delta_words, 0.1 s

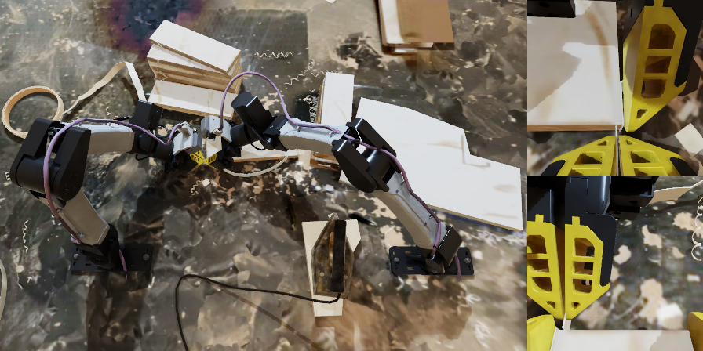R -162 931 482, -88 47 -9, -10 0 100, 80. L -184 939 445, 79 61 -1, 7 -11 -99, 1. Camera 962, -1 92 39, 100 1 0

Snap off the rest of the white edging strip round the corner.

R down 3 tipnear 1 close 41 L left 2 up 1 away 22 tipaway 3 tipleft 1 close 1
